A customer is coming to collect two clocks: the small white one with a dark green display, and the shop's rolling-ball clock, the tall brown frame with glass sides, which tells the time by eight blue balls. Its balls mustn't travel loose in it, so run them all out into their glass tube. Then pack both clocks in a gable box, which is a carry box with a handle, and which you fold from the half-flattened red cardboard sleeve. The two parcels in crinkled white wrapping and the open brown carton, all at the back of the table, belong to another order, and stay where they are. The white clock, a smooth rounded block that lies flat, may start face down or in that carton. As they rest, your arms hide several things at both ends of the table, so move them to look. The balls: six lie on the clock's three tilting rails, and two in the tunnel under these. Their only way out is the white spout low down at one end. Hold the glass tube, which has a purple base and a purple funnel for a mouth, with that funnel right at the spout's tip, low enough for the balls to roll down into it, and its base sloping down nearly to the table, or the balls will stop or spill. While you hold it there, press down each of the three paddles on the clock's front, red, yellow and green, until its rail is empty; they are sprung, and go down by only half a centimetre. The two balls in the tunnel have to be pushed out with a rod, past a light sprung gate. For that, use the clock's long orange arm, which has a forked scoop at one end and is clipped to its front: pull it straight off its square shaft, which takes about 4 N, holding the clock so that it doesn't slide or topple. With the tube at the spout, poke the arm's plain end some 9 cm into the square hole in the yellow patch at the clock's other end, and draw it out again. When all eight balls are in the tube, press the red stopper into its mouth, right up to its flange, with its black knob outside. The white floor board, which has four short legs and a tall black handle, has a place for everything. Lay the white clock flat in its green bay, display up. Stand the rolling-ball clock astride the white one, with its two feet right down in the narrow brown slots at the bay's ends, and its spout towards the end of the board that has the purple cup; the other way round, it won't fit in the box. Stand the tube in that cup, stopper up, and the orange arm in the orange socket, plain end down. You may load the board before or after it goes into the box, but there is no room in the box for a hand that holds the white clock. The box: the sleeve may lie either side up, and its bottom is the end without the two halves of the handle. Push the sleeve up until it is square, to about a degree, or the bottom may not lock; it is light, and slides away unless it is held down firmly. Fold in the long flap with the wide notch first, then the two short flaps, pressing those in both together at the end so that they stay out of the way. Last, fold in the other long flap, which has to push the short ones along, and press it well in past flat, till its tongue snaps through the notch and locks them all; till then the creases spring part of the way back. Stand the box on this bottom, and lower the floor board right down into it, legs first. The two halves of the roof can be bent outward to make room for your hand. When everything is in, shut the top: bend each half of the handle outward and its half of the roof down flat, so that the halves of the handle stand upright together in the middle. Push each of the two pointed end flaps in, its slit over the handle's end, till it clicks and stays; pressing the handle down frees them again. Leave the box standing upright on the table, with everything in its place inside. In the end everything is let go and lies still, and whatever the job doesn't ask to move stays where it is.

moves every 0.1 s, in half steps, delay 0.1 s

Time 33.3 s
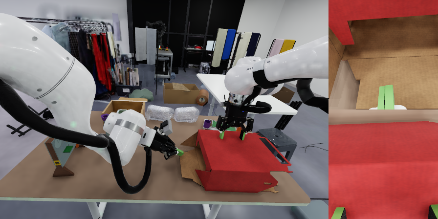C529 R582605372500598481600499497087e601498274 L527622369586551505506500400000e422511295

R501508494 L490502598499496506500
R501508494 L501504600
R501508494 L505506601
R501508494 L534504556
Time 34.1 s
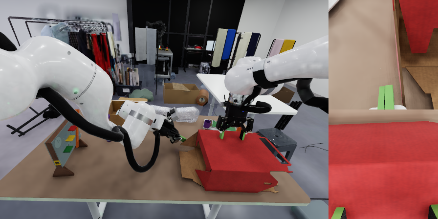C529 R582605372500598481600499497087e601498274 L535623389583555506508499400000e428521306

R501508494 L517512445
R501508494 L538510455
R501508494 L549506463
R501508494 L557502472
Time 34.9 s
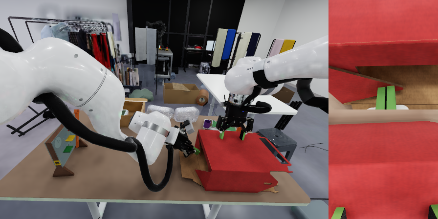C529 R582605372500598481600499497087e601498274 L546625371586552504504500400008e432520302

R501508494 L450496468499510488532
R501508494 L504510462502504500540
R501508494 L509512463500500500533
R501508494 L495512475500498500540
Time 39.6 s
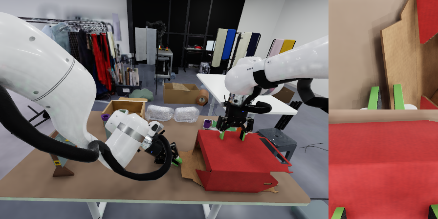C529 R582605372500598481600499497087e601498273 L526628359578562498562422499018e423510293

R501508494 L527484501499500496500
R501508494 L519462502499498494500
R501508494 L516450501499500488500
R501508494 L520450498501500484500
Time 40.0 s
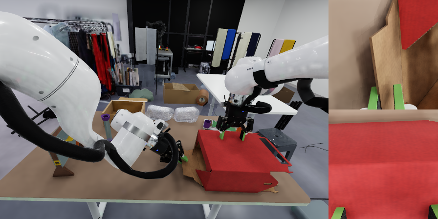C529 R582605372500598481600499497087e601498273 L532624359580560498560420499018e424510293

R501508494 L524460497500500482500
R501508494 L528460498501500484500
R501508494 L500472498500500490500
R501508494 L469484498
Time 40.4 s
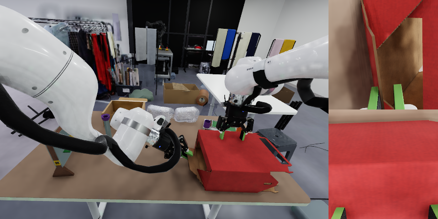C529 R582605372500598481600499497087e601498273 L536616359586551498551414499018e423509291

R501508494 L445496499
R501508494 L446494497
R501508494 L481528496500500502482
R501508494 L505560495501500504482
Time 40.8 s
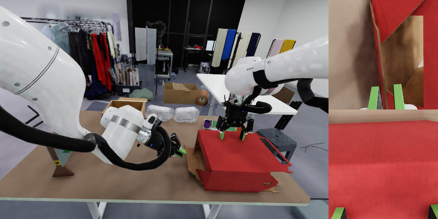C529 R582605372500598481600499497087e601498273 L527615359586551498551414500017e420508289

R501508494 L551556498500500502486
R501508494 L576524502500500500495
R501508494 L577488504501500496500
R501508494 L561488499500498492500
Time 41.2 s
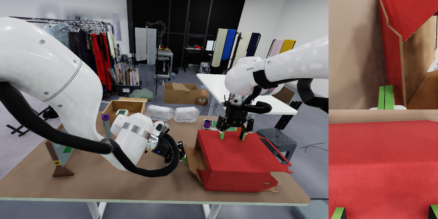C529 R582605372500598481600499497087e601498273 L537623359586552497552414500000e425512296

R501508494 L545486501499498488500
R501508494 L543488499502500489500
R501508494 L538490498500500492500
R501508494 L536494498500500492500
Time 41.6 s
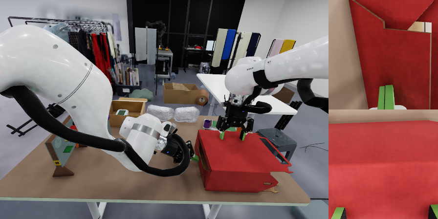C529 R582605372500598481600499497087e601498273 L546621359589546498546411500000e428515298

R501508494 L531496500
R501508496 L529494500
R499508496 L528494498
R497508496 L530494498499500496500
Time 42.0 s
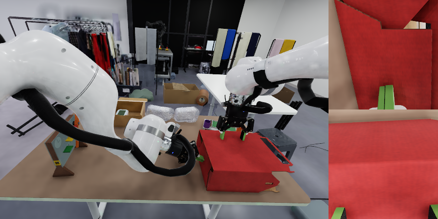C529 R582605371500598481600499497087e601498273 L551621359590544498544410500000e429517300

R497508495 L520496498
R497508495 L510498500
R497508495 L457490501
R497508495 L413482502
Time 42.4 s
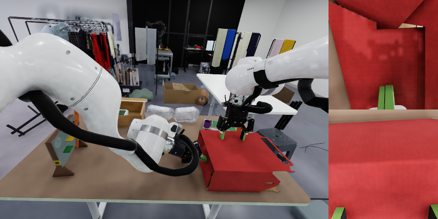C529 R582605372500598481600499497087e601498273 L553620359590543498543410500000e429517300

R497508495 L379474497501500496516
R497508495 L383470488500500492516
R497508495 L405474483500500490540
R497508495 L413474486501500487538
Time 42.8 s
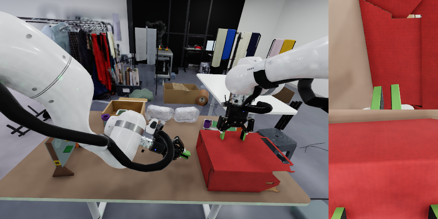C529 R582605372500598481600499497087e601498273 L531616359592540498540408501015e420509293

R497508495 L441480490502500489534
R497508495 L463488491501500494528
R497508495 L491494496500500498519
R497508495 L500496498500500498510
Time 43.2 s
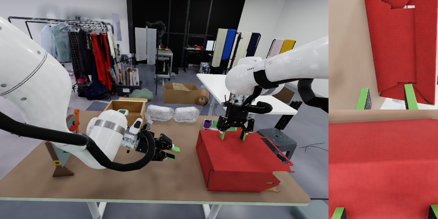C529 R582605372500598481600499497087e601498273 L520613357594535498535406500045e415506288

R497508495
R497508495
R497508495
R497508495
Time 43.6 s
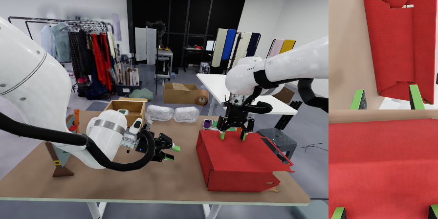C529 R582605372500598481600499497087e601498273 L520612357594535498535406501051e415506288

R497508495
R497508495
R497508495
R497508495
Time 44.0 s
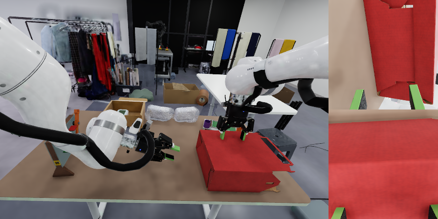C529 R582605372500598481600499497087e601498273 L520612357594534498534406500051e415505286

R497508495
R497508495
R497508495
R502470498503496504500 L485464524506498517500
R508432500505494505500 L470428549509494535500
R537428513518482519500 L463400567509492545500
R564454521529470529500 L467412558507494543500
R581494528536466535500 L457446566507494542500
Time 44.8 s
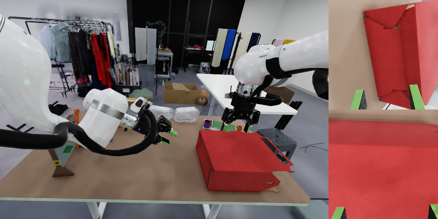C529 R586595374493599489599507507087e603497266 L515597366584554505555416496051e413501275

R575494527536462535500 L453446575508492539500
R565480529536462537500 L447456579508494537509
R572480530536462537500 L444468583505494536509
R572486530536462537500 L436484593505494534514
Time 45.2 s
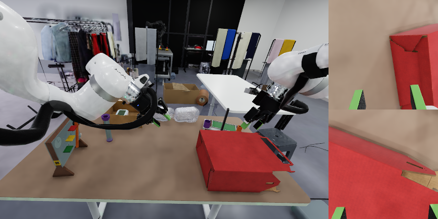C529 R603593380469595510589526538087e607496260 L505587381566574512575434494057e412501274

R566486531536462537500 L436492593505494534507
R560492530536462537500 L436494595507494533513
R559500526536462537500 L436492595507494533508
R549514520536462537500 L434496594507494531514
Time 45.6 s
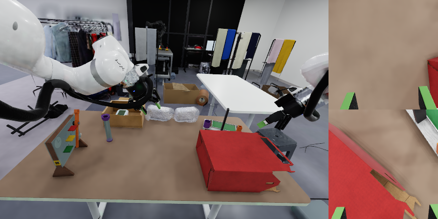C529 R617592385442579521567532567087e612497268 L491585400546587519588454495073e412503282

R544518517536460537500 L433500592506494529508
R537528513536460537500 L433506588506494527510
R533532511536462537500 L430512586505494525500
R529540510536462537500 L426520583505496523500
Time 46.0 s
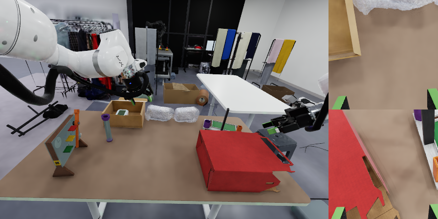C529 R626599386419555519537525589087e619505289 L477586418527593524596473497086e413508293

R526542509538462537500 L425524581506496519500
R509550506533466532460 L424530575506496517500
R493560504528470527460 L422534574503496516500
R482540504520478516460 L420536574503498516500
